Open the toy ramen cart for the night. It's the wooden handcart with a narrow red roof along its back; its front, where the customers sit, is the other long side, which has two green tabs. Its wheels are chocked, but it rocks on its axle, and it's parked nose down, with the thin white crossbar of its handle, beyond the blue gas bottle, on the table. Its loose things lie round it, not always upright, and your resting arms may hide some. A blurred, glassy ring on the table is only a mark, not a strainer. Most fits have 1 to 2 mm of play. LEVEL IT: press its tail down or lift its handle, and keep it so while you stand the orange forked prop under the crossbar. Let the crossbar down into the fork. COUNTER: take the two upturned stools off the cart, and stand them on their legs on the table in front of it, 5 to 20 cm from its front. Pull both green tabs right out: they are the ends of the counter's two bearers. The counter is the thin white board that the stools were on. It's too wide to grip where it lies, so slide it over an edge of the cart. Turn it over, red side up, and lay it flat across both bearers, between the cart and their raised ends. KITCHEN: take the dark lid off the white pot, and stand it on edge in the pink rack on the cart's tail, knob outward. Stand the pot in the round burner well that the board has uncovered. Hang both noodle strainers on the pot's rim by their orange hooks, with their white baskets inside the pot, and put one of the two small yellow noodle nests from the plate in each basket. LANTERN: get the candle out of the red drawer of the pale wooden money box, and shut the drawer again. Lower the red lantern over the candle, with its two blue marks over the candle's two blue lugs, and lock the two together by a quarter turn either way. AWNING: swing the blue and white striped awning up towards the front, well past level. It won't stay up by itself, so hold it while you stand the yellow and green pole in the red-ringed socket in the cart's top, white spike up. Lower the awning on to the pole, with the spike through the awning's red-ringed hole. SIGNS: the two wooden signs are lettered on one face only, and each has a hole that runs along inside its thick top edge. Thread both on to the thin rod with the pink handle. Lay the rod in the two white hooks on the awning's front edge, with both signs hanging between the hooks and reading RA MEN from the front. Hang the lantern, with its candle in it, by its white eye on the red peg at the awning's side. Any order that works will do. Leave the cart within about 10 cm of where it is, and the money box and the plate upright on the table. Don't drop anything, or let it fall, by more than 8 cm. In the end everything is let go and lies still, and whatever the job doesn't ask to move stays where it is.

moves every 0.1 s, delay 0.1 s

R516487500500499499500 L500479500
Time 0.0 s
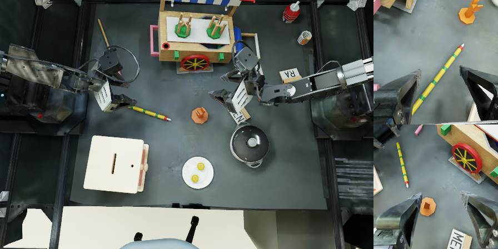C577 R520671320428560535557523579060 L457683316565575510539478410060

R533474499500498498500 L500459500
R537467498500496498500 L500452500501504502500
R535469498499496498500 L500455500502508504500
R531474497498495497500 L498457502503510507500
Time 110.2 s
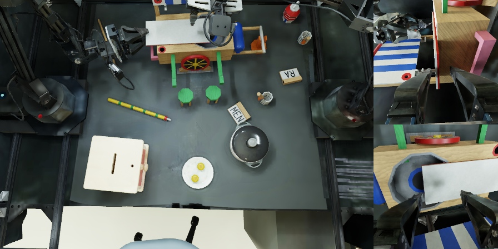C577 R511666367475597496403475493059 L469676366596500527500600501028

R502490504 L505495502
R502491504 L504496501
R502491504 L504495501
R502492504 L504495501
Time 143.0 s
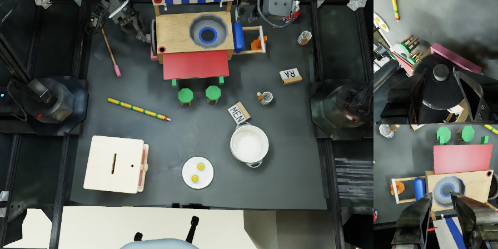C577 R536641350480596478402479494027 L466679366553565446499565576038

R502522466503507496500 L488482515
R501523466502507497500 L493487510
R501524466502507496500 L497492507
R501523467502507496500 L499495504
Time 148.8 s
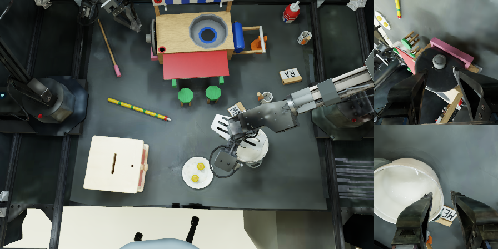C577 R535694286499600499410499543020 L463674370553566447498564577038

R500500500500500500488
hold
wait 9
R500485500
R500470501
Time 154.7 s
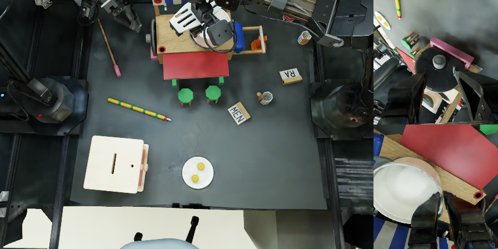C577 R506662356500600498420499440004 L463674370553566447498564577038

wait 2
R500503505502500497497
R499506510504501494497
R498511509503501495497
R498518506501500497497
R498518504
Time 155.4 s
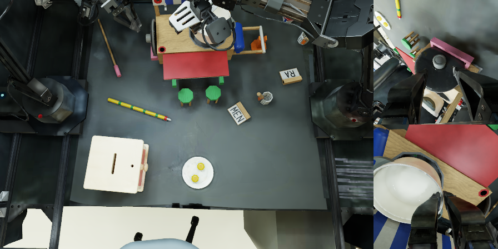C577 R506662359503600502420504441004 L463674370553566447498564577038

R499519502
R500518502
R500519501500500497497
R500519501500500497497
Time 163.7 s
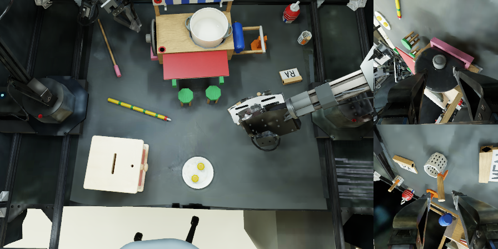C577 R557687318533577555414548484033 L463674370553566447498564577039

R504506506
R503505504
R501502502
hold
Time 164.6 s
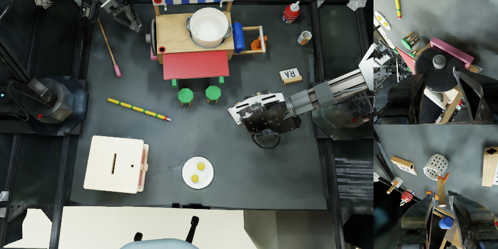C577 R558689319533577555414548484015 L463674370553566447498564577039

R500500500500500500491
R500500500500500500491
R501500500500500500491
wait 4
R500480500
R500460500
R483453510500496500491
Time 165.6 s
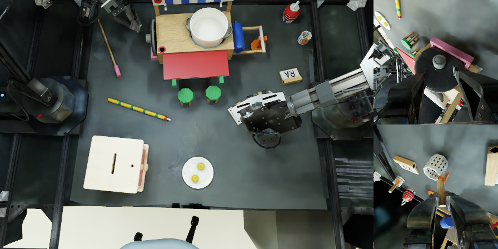C577 R559686320534576555414549484010 L463674370553566447498564577039

R465456521500492501491
R456459528501490502491
R455458529501490502491
R455457528501489502491
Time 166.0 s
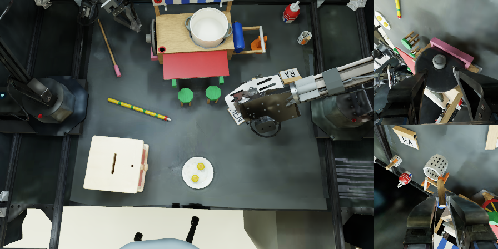C577 R547671328528576558417550474010 L463674370553566447498564577039

R455457528501489501491
R455457529501489501491
R456458529501490501491
R455460530501490502491
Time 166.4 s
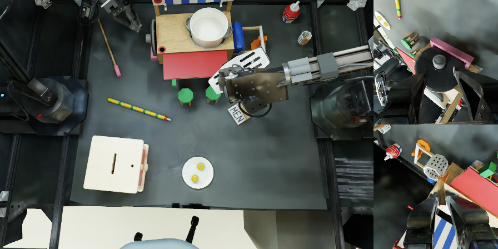C577 R534659336521576561422551464010 L463674370553566447498564577039

R454461531501489502491
R456468529501489502491
R460475526501491502491
R463479524502491502491
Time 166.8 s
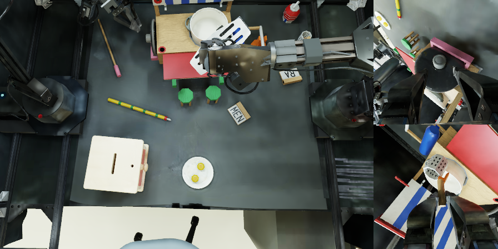C577 R518648347513576564428551453010 L463674370553566447498564577039

R476484516502494502491
R478490514501495502491
R477493514501494502491
R477494515501494502491
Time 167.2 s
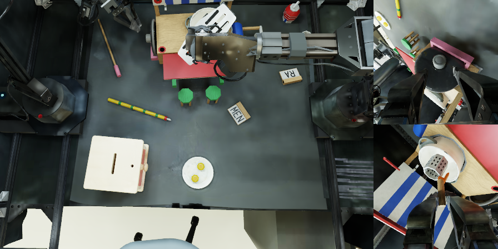C577 R511647352509576565432552448010 L463674370553566447498564577039

R480493514501495503491
R483493511501496503491
R486492509501497503491
R488491508502497502491
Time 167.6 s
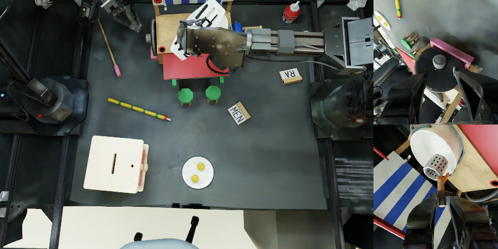C577 R505649356505576565435552445010 L463674370553566447498564577039

R492493505502498502491
R494495503501499502491
R496497503501499503491
R497499503
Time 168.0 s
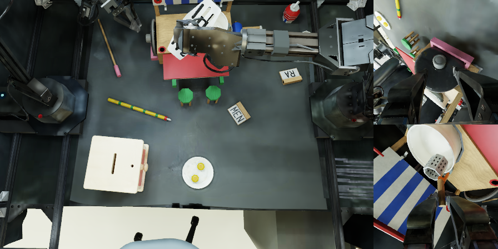C577 R503650357505576565436552444010 L463674370553566447498564577039

R498496502
R499494502
R499492502
R499491502
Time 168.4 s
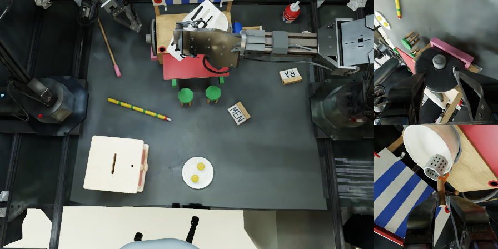C577 R503651357504576565435552444010 L463674370553566447498564577039

R499491502
R499491502
R499491502
R499493501
R499493501
R499494500
R500494500
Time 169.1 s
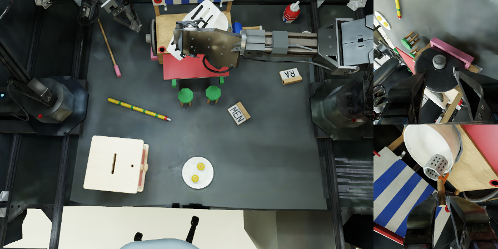C577 R503651357504575566435552444010 L463674370553566447498564577039

R500496500
R500498500
hold
hold
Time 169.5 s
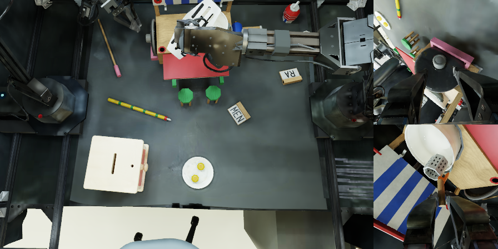C577 R503650357503575566435551444010 L463674370553566447498564577039

hold
R500502500
R500505500
R500510500
R500516500
R502520500
R502520500
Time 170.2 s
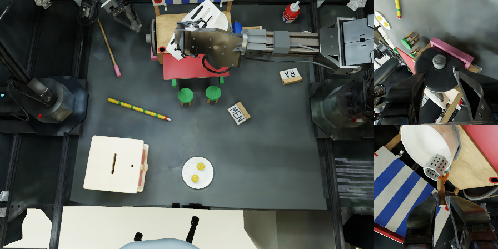C577 R502652358501575566434550444010 L463674370553566447498564577039

R502517500
R502516500
R502517500
R502517500
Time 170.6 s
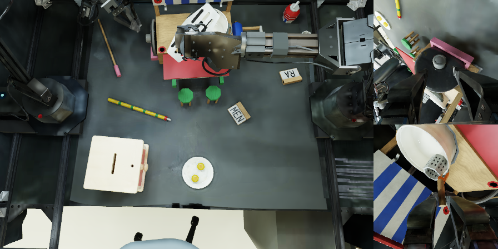C577 R502655358501575566433550444010 L463674370553566447498564577039

R502517500
R503519500500501497491
R502518500500501497491
R502517500500500496491
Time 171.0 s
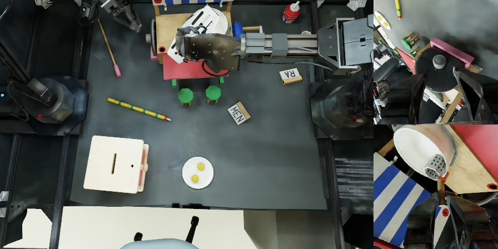C577 R502656358501575566432549445011 L463674370553566447498564577039

R502515500500500496491
R502514499500500497491
R502514499500500497491
R502513499500499496491
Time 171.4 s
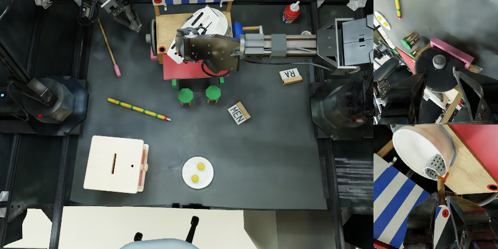C577 R502658358501575566433550445011 L463674370553566447498564577039

R502510499
R501506500
R501503500
hold
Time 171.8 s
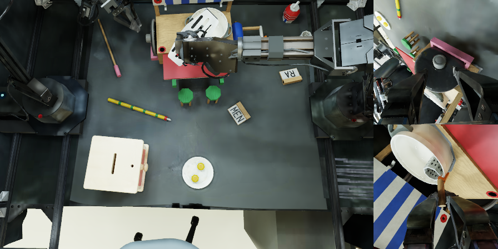C577 R503660358503575566434551445011 L463674370553566447498564577039

hold
hold
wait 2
R500500500500500500516
R500500500500500500516
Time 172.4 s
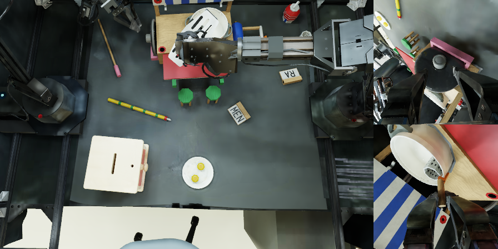C577 R503660358503575566434551445012 L463674370553566447498564577039

R500500500500500500512
hold
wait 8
R500491492500500500509
R499483485500500500509
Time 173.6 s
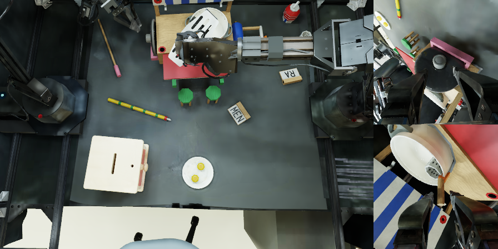C577 R503660358503575566435552445026 L463674370553566447498564577039

R498475478499500501505
R496471473
R511482483499505505500
R526493494499509508500
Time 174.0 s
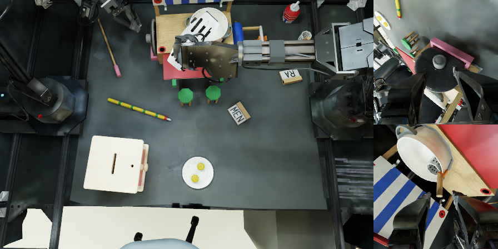C577 R504656352505575566435553445033 L463674370553566447498564577039

R536499502499512509500
R539502505499512509500
R541505506499513508500
R540505507499513508500
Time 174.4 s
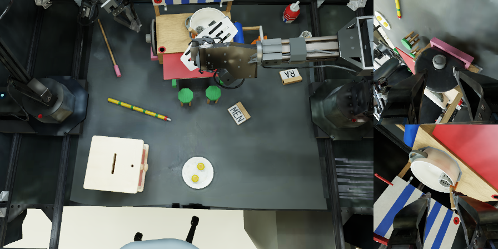C577 R515657352507576565424546455033 L463674370553566447498564577039

R540506506498513508500
R541507506498514508500
R541508506498514508500
R540508506499513508500
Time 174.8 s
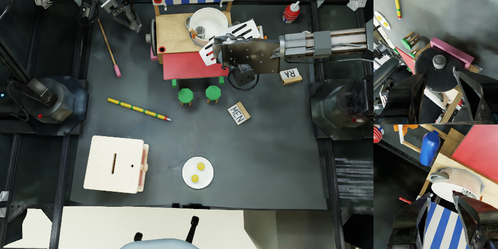C577 R531660354512578562413538469033 L463674370553566447498564577039

R540510506498513508500
R540510506498513508500
R540510506498514508500
R540510505499514507500
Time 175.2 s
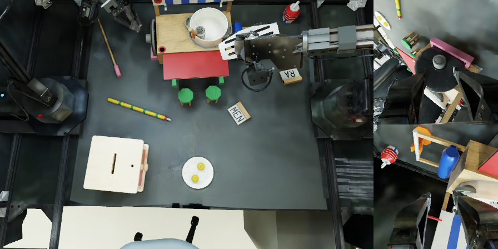C577 R546663356514580559406529483033 L463674370553566447498564577039

R540511505499514507500
R540512506498513507500
R540512506498514507500
R541513506498514507500
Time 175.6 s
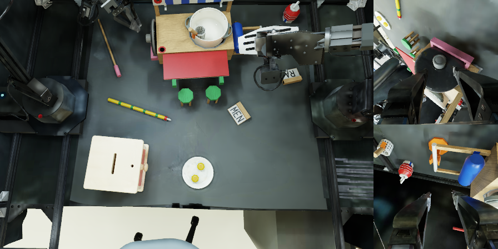C577 R560667358516581556402521499033 L463674370553566447498564577039

R541513505498514507500
R540513504498514507500
R540514505498514507500
R541514505498514507500
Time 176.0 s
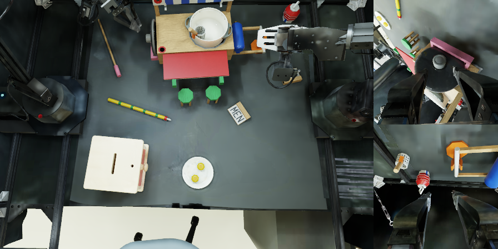C577 R574670360518584552402512514033 L463674370553566447498564577039

R541514505498514507500
R540514504498514507500
R525510502499510504500
R522510502499509503500
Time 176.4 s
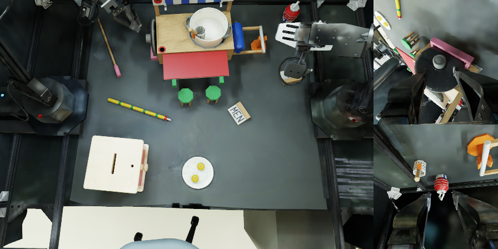C577 R586673362518585549404505527033 L463674370553566447498564577039

R522511501498508503500
R523510502498509504500
R520509502498508504500
R516508501498507503500
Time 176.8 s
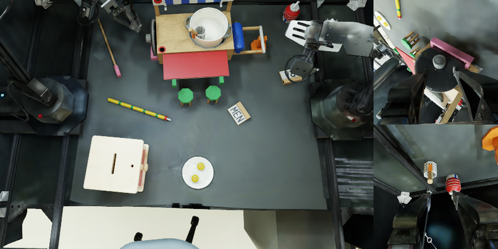C577 R594676363518587547407500537033 L463674370553566447498564577039

R513508500498505502500
R510507500499504501500
R507509501
R504510502
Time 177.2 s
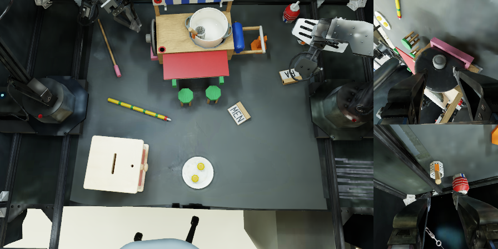C577 R597677364518587546408498540033 L463674370553566447498564577039

R503511502
R502512502
R502510501
R501507500
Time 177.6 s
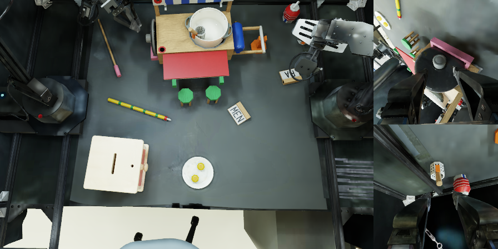C577 R598679365518587546408498540033 L463674370553566447498564577039

R501506499
R501505499
R501505499
R501505499
R501504499
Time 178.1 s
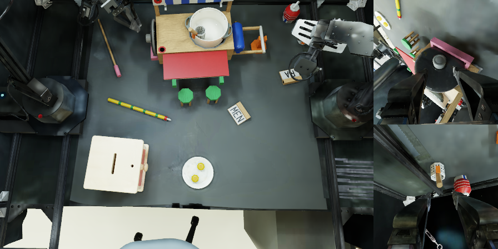C577 R598680365518587546409498540033 L463674370553566447498564577039

R501503499
hold
hold
hold
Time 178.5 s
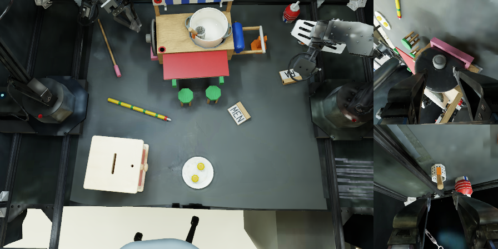C577 R598680365519587545409499541033 L463674370553566447498564577039

hold
R501507504
R502513507
R502512507
R502511506
R502510506
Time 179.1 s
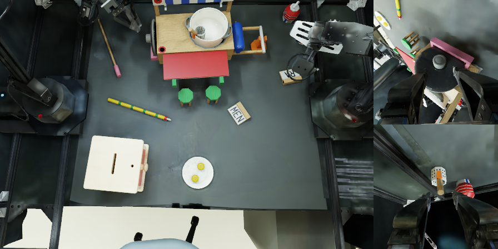C577 R599684366519588544409499542033 L463674370553566447498564577039

R502509506
R502508505
R502507504
R502507504
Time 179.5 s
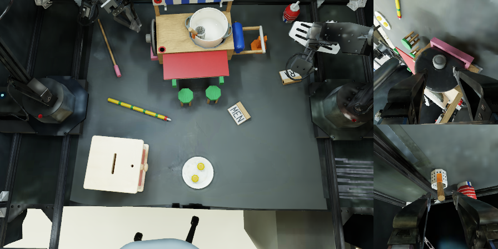C577 R600688368519588544409499542033 L463674370553566447498564577039

R502507504
R502505503
R501503502
hold
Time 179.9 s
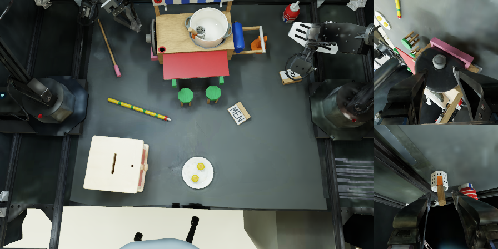C577 R600690369519588544409499542033 L463674370553566447498564577039

hold
hold
hold
R500500500500499500467
R500499500500499500467
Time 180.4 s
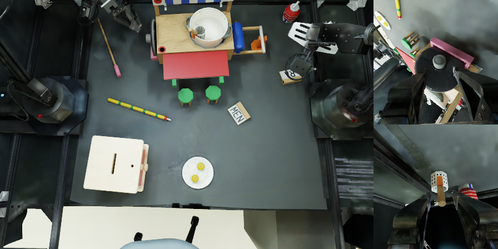C577 R600690369519587545409499541019 L463674370553566447498564577039

R500499500500499499482
R500499501500500500491
R499499500500500500491
R500499500500499500491
hold
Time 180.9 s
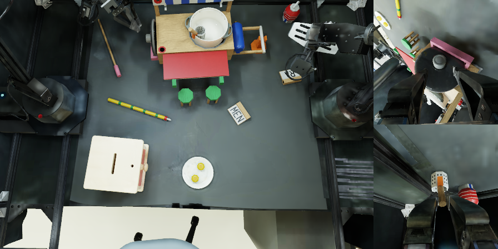C577 R601690369519588544409499541010 L463674370553566447498564577039

hold
hold
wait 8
R500480500
R500460500
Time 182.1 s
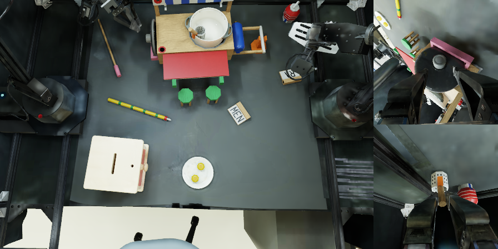C577 R601689369519588544408499540011 L463674370553566447498564577039

R485459498501497501491
R472469495501494501491
R462477493500490501491
R453473491501487501491
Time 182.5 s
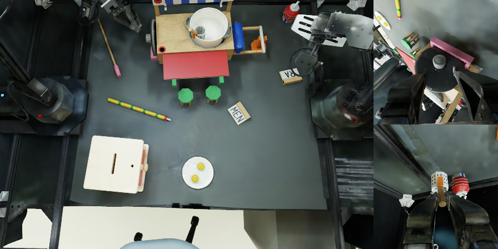C577 R595677368516588545406500534011 L463674370553566447498564577039

R448469490501485501491
R445465488501484500491
R444464488501484501491
R445464488501484501491
